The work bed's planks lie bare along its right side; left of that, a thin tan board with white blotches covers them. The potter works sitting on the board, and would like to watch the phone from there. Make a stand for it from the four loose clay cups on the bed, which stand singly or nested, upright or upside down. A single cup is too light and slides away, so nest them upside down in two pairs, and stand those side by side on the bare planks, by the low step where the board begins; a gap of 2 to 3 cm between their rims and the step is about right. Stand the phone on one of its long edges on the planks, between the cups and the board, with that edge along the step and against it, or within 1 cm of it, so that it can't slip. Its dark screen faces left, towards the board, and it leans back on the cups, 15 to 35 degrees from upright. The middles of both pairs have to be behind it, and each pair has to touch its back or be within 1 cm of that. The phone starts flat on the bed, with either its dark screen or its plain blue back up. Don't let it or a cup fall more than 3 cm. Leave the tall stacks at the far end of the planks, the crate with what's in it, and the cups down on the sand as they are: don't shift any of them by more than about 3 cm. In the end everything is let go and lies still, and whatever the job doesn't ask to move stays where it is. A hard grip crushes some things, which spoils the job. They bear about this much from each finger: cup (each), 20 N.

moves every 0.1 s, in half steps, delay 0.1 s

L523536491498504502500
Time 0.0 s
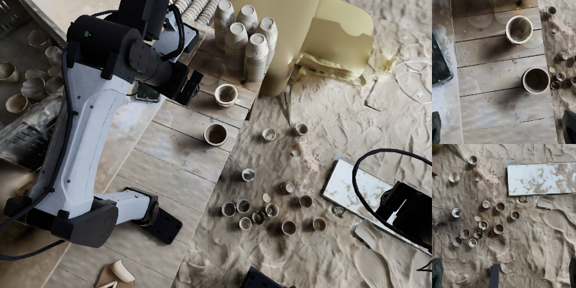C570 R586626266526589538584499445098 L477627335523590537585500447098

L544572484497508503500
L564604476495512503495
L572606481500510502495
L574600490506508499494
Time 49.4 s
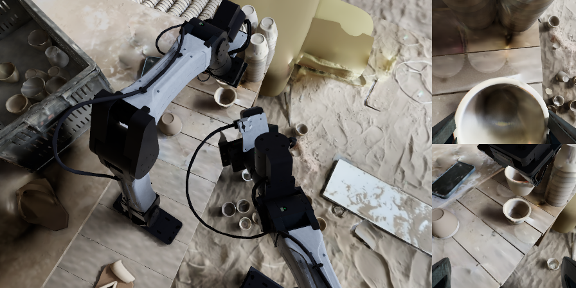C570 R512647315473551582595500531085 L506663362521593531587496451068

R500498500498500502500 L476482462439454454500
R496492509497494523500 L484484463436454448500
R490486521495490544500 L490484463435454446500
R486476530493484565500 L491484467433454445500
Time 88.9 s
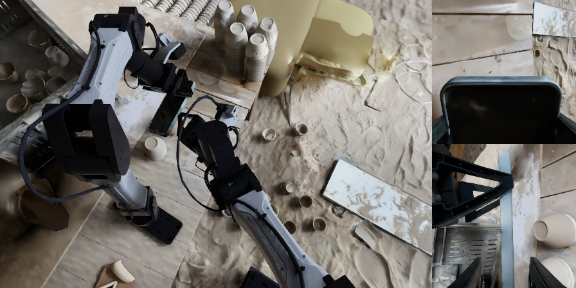C570 R479653324452542577549586483036 L475661347553585498576451457077

L500504498
L498504500
L498504502
L498504502
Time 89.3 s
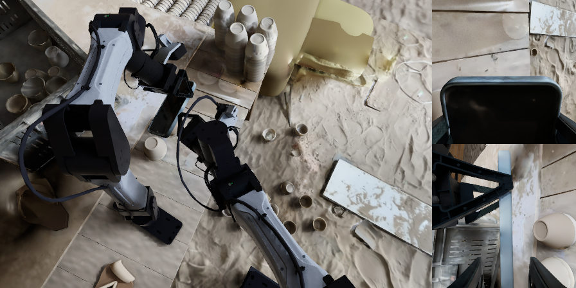C570 R479653324452542577549586483036 L475661346554584496575449458077

L498504502
L499504504
L499504504
L498504502
L498504502
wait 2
R497506507
R492510512498498498500
R485516524
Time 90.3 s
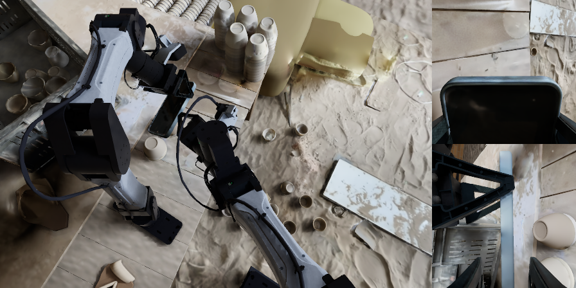C570 R479653324452542577549586483036 L475661346554584496575449459077

R482518528499498496500
R478522533
R477522536
R478516533502500498493
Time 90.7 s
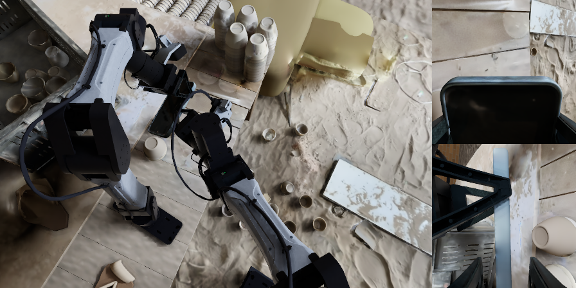C570 R476657329452545575550585481036 L475661346554584496575449459077

R482510528502500500493
R488502519504500499495
R495500515
R500498508
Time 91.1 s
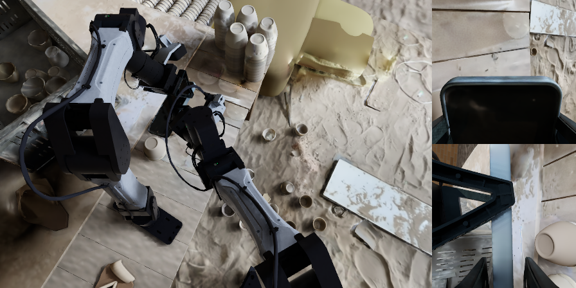C570 R473660333452545575550584481029 L475661346554584496575449458077

R501498506
R503498503
R503498503
R503498503502502500493
R503498503502502500493
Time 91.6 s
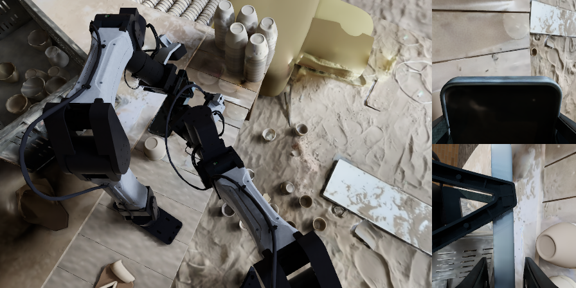C570 R473660334452545575550585482027 L475661347554584496575449458077

R503498503502502500486
R500500502502500500487
R500500502502500500489
R500500500500500500492
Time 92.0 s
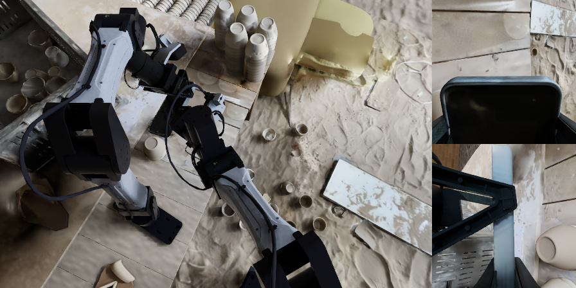C570 R473659334452545576551584482012 L475661347554584496576449458077

R500498500500500500495
R500498500500500500495
hold
hold
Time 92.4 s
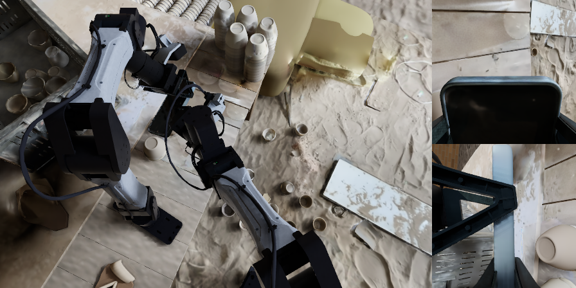C570 R473660334452545576551584482012 L475661347554584496576449458077

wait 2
L500498500500500500520
L500498500500500500520
L500498500500500500514
R498490502
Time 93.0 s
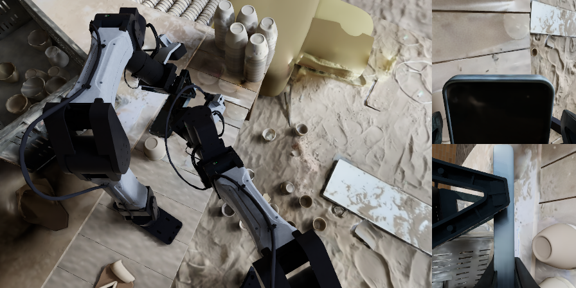C570 R473661334453546575551584481012 L475661347554584496576450458095

R498484502
R499484504505500503490
R499484504
R499484504
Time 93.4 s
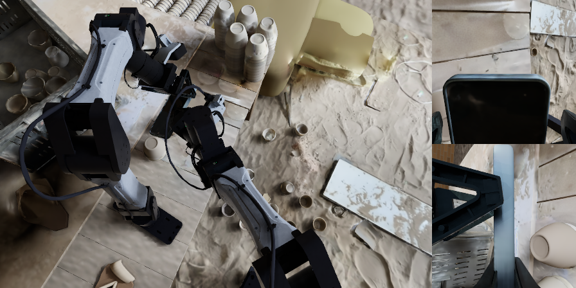C570 R473661334453547575552583480012 L475661347554584496576449458096

R499484504 L484476501502496500500
R498486502 L470450504502492500500
R498486502 L456424493504472499500
R498488502 L444410479505454497500
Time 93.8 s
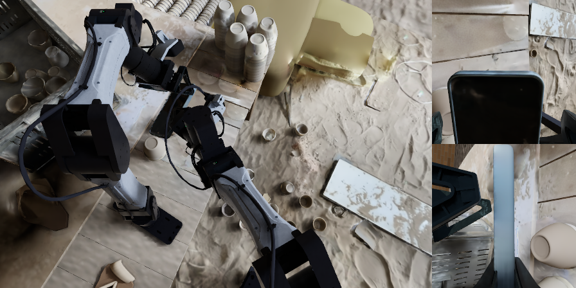C570 R473661334453546575551584481012 L473657348554584499577450460096

R498490502 L442404457505436497500
R500492500 L444396449507424494500
R500494500 L447400446505418493500
R500494500 L446410448502414489500
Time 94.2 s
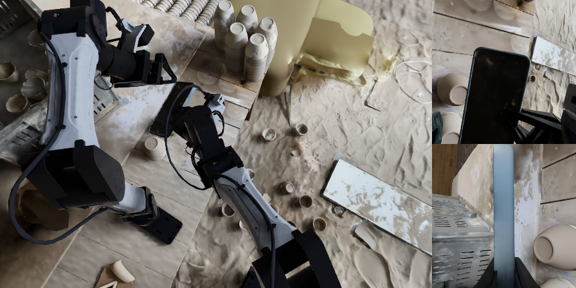C570 R473660334453545575551584482012 L463640343551583522586452480096

R500494500 L443420455500412490500
R500494500 L440420460500412492500
R500494500 L437424462505410493500
R500494500 L433432463507410492500
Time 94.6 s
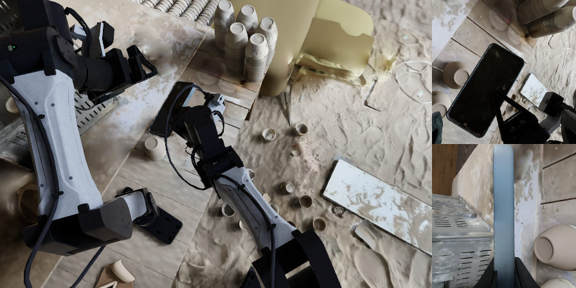C570 R473660334453545575551584482012 L455625335541580544584449515096

R487484499496500493490 L430448460507408492500
R477476499491502488490 L428458462507408494500
R460466496482502475490 L427460463507408494500
R449472491472504463490 L423460465509406496500
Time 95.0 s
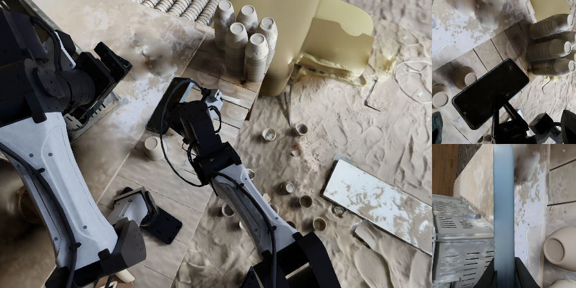C570 R471657335453545576551584482012 L447617328523577559572446543096

R446518485459506452490 L417456467512406497500
R449576482448508440490 L417458465514406497500
R462650475438512429490 L424462471514416499500
R473692469433514424490 L435468475512430499500
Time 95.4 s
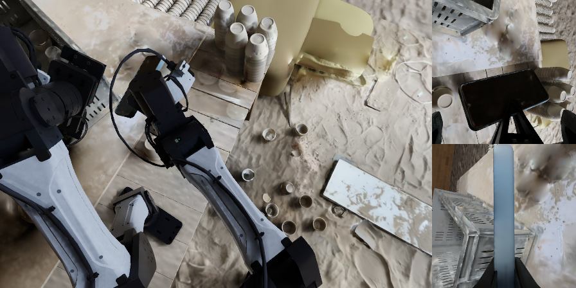C570 R455638338458552574560577480012 L437611321495575566543442569096

R495702466440514429490 L450476488509450502500
R511686467448512438490 L464482495507468503500
R529664471460510445490 L476490501505480503500
R531644481468510454490 L480494504505488503500
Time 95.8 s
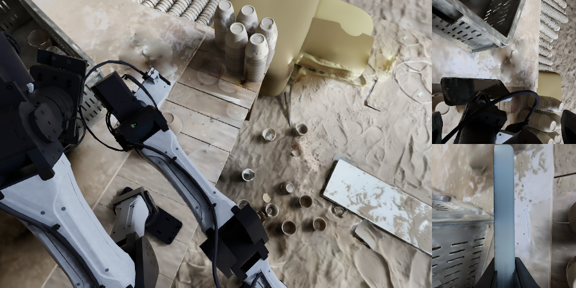C570 R446656337473573562575557465012 L433608317481572566527439574096

R531622483475508460490 L483494506505490505500
R527606484478506466490 L485494505505492505500
R526584478482504471490 L487494507505494505500
R524566478484504475490 L491494506505496503500
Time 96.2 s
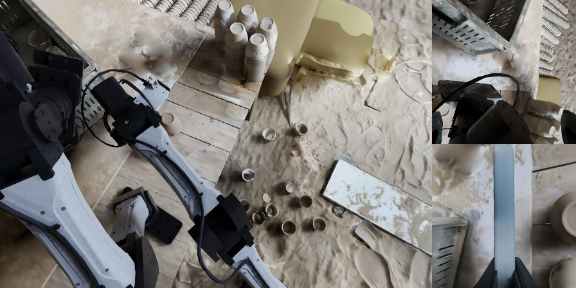C570 R447668337484581556580545459012 L432608317478573565524439576096

R526558480487504478490 L495496505
R525556482487504478490 L497498503
R527560482487504478490
R526560480487504478490
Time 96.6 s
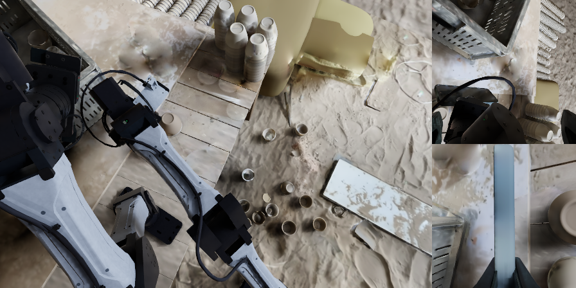C570 R447669337485582556580543459012 L430607318476571566524438575096

R522556481488502482490
R519546484489502486490
R514534487492502490490
R509518494495502495490
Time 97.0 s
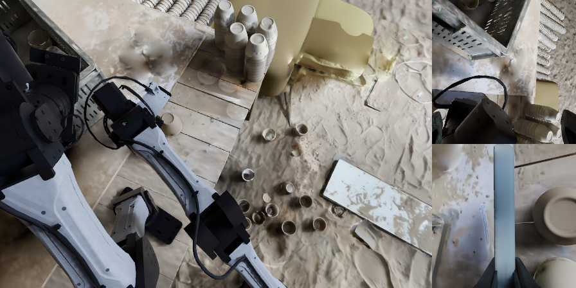C570 R449675335492585553583535456012 L430607318476571566524438575096

R505506497
hold
R500496500
R498492502
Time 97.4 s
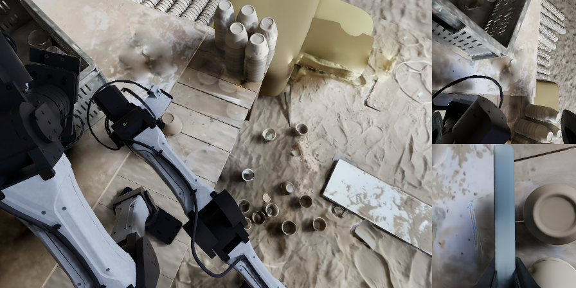C570 R450678334494586551583532455012 L430607318476571566524438575096

R497490503
R497490503
R498490502
R498490502
R498490502
R498490502
R498496500500498500490
R500502500
R502508498499498496490
R502516498
R502522498497498495490
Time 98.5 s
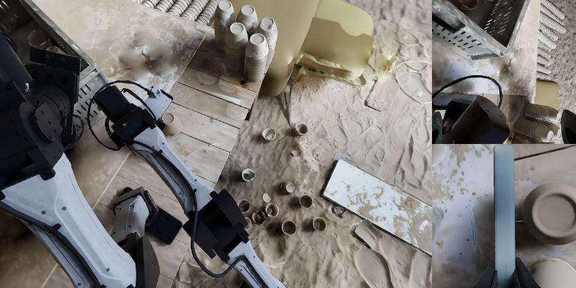C570 R450678334494586551583532455012 L430607318476571567524438575096

R502528498497498495490
R500530498499498494490
R500536498499498494490
R500538498
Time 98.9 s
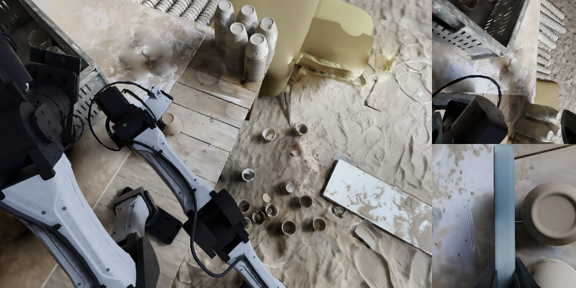C570 R451680334495586550583532455012 L430607318476571567524438575096

R498532498500498498490
R496522501503498503490
R498518500506498509490
R498502500509498514490
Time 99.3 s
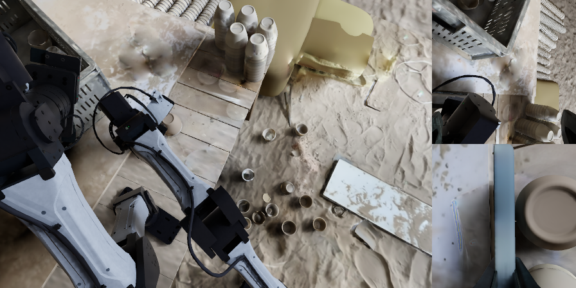C570 R451685334495586550584531455012 L430607318476571566524438575096

R500498498508498519490
R496500499506496517490
R494500499503496516490
R492500502503496512490
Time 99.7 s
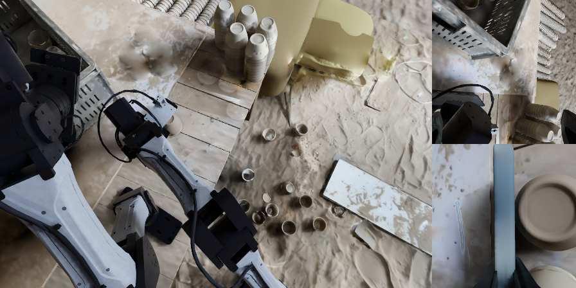C570 R451685333490583554582538456012 L430607318476571566524438575096

R492500500500496508490
R494498499499496506490
R496498499499496504490
R498498498
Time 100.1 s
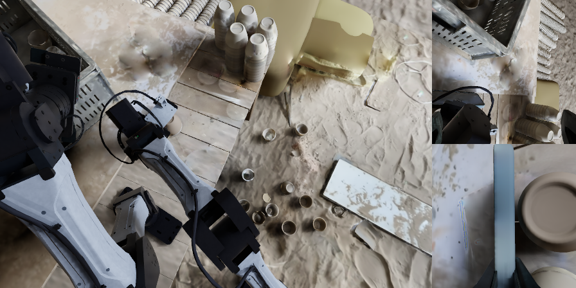C570 R451686334488582555581541457012 L430607318476571566524438575096

R498498498
R495496497
R496496499
R498496498
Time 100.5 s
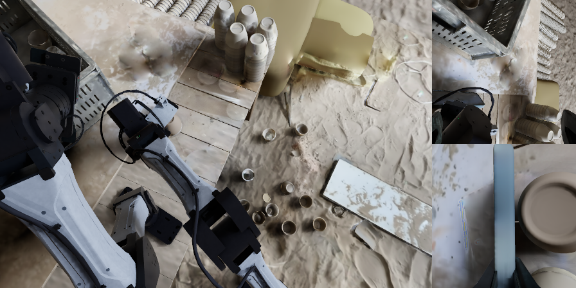C570 R451686334487582555580541457012 L430607318476571566524438575096

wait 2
R498496498
hold
R500496500500500500523
R500498500500500500523
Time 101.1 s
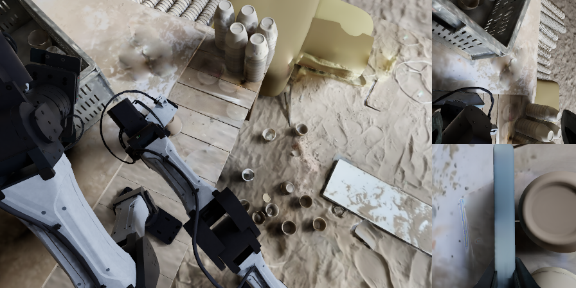C570 R450686334486583555581542458014 L430607318476571566524438575096

R500498500500500500518
R503506497
R505514497
R505514497
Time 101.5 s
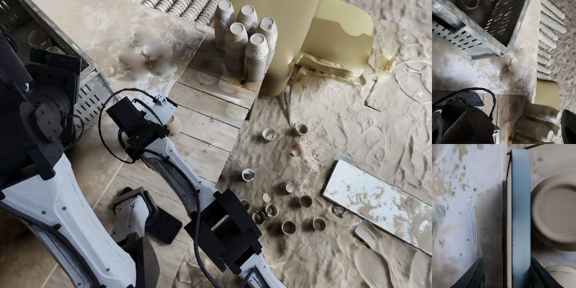C570 R450684334484581556580544459033 L430607318476571566524438575096

R505514497
R505514497
R513494493
R520474490
R531444481
R538416476
R547400459
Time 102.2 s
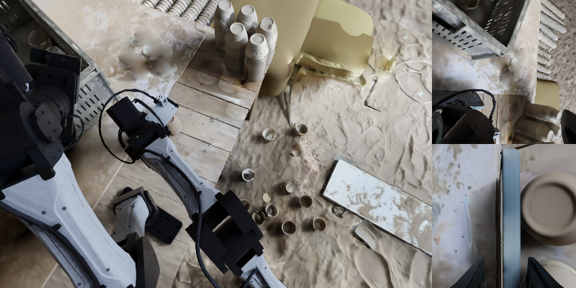C570 R452681332486583554581541458033 L430607318476571566524438575096

R550404446
R543436444
R534464450
R522494469495502497500
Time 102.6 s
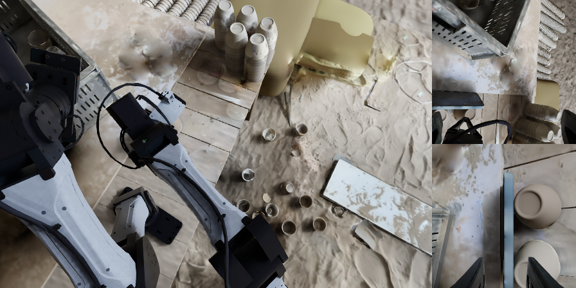C570 R458665326484581557580544459033 L430607318476571566524438575096

R514512481495502495500
R506514489
R505510493
R505508493
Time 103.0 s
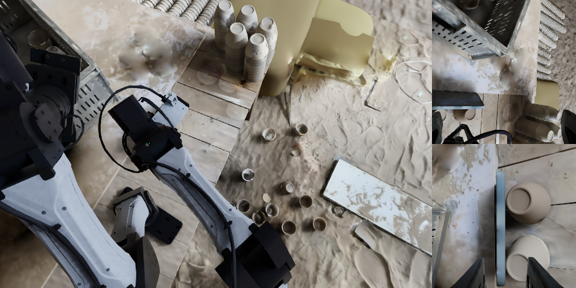C570 R460663323485582556580543459033 L430607318476571566524438575096

R503508493
R503506493
R501504496
hold
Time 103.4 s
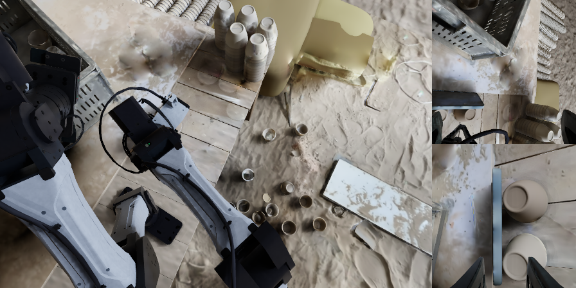C570 R460665323486582555581542458033 L430607318476571566524438575096

hold
R502496502
R502496502
R500496502
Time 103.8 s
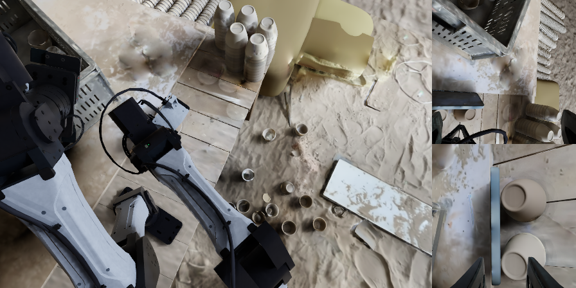C570 R460665322486583555580542458033 L430607318476571566524438575096

R500496502
hold
hold
hold
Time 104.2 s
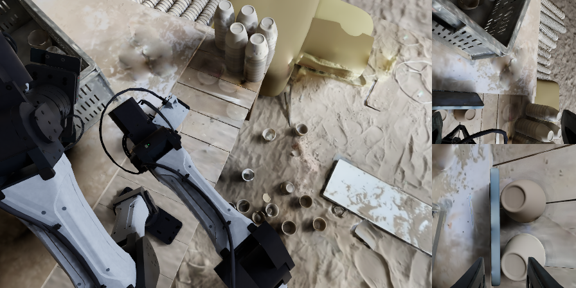C570 R460665322486582555580541458033 L430607318476571566524438575096

hold
hold
hold
hold
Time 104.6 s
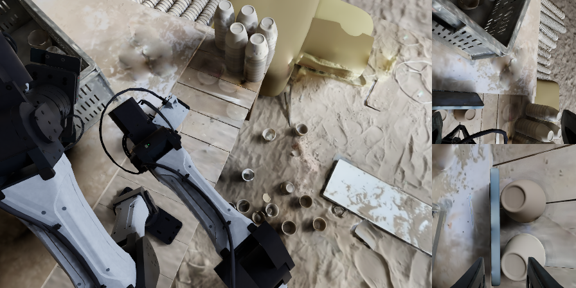C570 R460665322486582555580541458033 L430607318476571566524438575096

hold
hold
hold
hold
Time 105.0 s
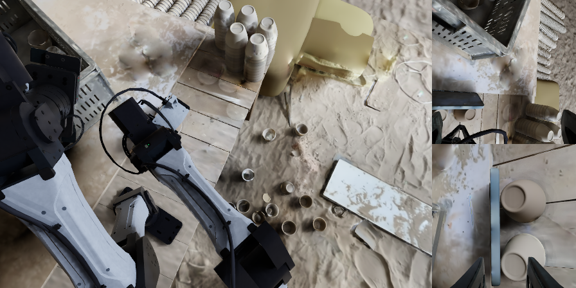C570 R460665322486582555580541458033 L430607318476571566524438575096

done
